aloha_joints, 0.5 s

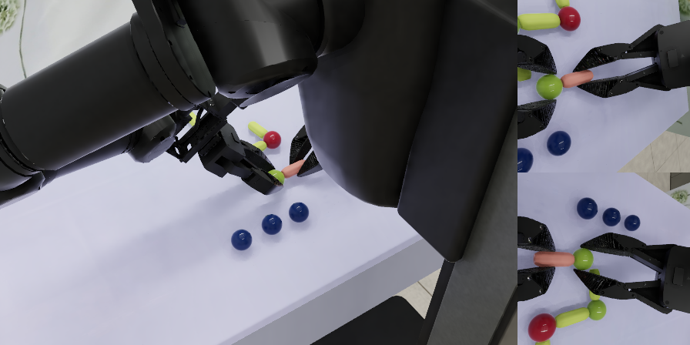R joints -19 -53 60 -117 -11 24 38, 254 -33 21, -3 69 -72, 100 4 -1, 18. L joints -45 54 -86 -112 19 17 -38, 252 20 24, -18 -67 -72, -96 27 0, 34. Camera -402 466 823, 60 -38 -70, -53 -85 0
[-0.780, 0.939, -1.506, -1.947, 0.327, 0.298, -0.657, 0.37, -0.325, -0.928, 1.049, -2.049, -0.199, 0.425, 0.660, 0.19]

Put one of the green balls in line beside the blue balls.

[-0.822, 1.039, -1.472, -2.080, 0.379, 0.344, -0.689, 0.25, -0.336, -1.027, 0.985, -2.197, -0.276, 0.498, 0.675, 0.08]
